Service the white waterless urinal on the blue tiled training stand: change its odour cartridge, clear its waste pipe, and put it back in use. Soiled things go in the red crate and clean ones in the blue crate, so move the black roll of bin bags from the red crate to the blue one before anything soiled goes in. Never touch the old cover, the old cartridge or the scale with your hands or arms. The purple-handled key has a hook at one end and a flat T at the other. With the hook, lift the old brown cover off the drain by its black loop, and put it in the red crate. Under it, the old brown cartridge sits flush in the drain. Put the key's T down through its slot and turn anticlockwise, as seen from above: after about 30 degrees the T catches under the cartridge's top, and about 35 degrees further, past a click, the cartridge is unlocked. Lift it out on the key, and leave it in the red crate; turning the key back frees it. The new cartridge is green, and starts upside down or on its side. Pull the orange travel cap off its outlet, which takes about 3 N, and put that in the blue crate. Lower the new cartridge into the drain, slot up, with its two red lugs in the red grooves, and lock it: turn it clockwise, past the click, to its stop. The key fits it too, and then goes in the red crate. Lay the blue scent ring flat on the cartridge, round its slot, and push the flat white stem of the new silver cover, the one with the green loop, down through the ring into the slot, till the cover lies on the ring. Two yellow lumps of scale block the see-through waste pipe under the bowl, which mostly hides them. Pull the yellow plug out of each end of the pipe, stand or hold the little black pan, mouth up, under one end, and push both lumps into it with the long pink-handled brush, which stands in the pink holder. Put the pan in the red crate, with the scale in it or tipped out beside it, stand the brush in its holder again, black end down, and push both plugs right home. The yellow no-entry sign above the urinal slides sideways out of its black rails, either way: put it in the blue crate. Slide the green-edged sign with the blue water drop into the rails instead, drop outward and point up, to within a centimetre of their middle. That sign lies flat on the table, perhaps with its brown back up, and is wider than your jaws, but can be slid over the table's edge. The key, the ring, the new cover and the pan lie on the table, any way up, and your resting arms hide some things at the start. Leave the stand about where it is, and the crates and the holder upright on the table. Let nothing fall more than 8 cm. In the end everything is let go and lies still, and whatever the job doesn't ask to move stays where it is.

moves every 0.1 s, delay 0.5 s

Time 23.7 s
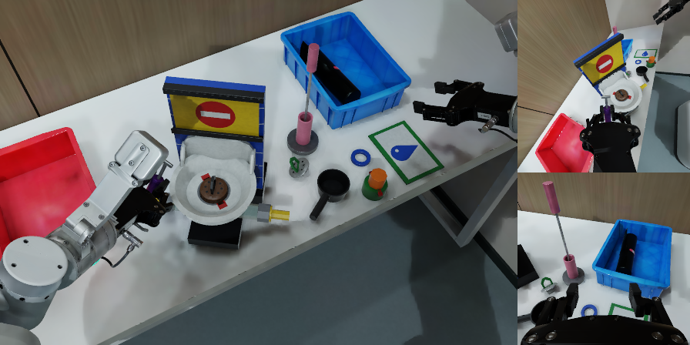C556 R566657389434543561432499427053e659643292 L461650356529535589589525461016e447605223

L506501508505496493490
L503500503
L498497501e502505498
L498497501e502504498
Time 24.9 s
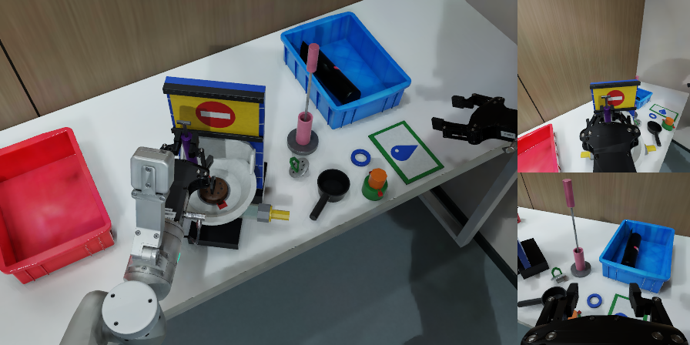C556 R568656386433542560433500426053e664641286 L469646365513501599599500487016e452619225

hold
hold
L500506500
L500511500
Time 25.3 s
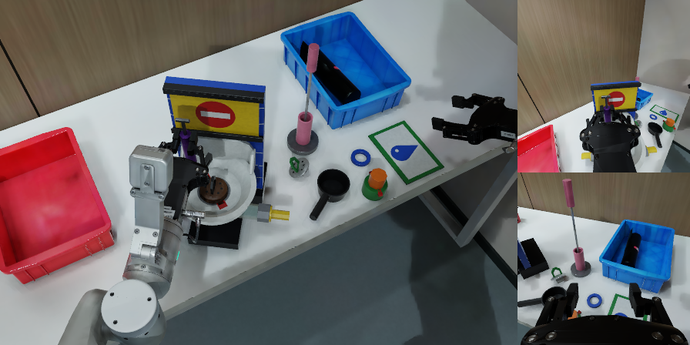C556 R568656386433542560433500426053e664641286 L469647366513500599599500487016e453620225

L502516500
L504520500
L510513499
L515505498
L514499498
L512500498
L506497499
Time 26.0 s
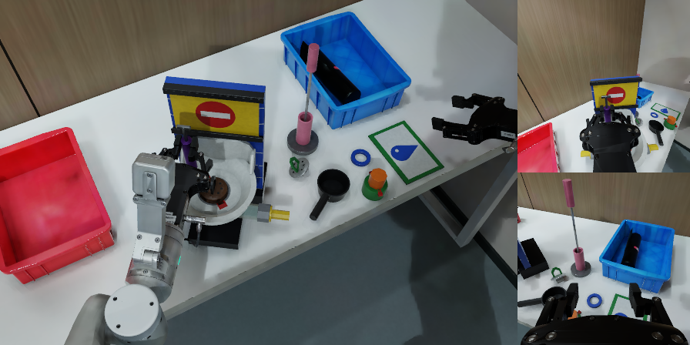C556 R568656386433542560433500426053e664641286 L469652366513500599599500487016e454621226

L503494499
L500488500
L498482500
L498472501
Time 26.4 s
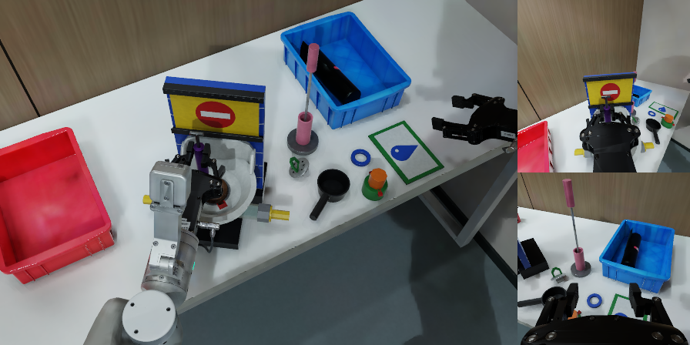C556 R568656386433542560433500426053e664641286 L474653365513500599599500487016e454622226

L498467501
L490465498502502501490
L482468495502504502490
L466481494503505504490
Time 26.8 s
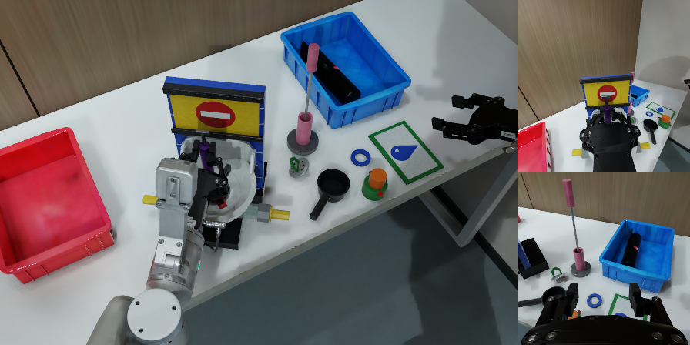C556 R568656386433542560433500426053e664641286 L475649365513501599599500487016e453620225

L456492494503507505490
L449503496502505505490
L449505498503504505490e503506510
L453508500501506501490e506509519
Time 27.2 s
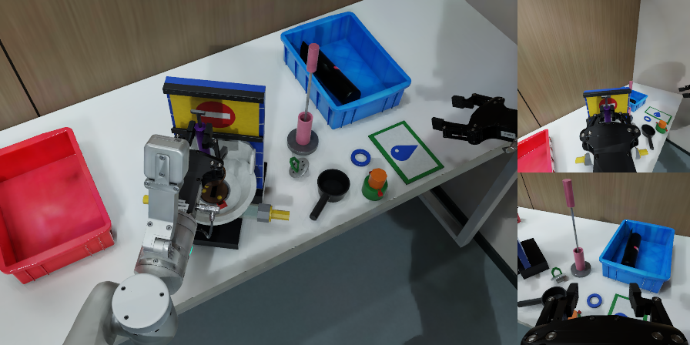C556 R568656386433542560433500426053e664641286 L471637364519500598598502481016e451616223

L454510500499507496490
L461504501498506495490
L471501502498504494490
L485498503499502496490
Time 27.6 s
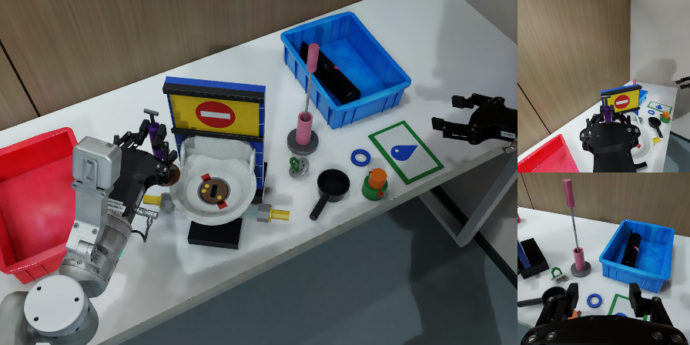C556 R568656386433542560433500426053e664641286 L455638362528498596596509473016e450614225

L495497503
L499496502
L499497501
L499497501
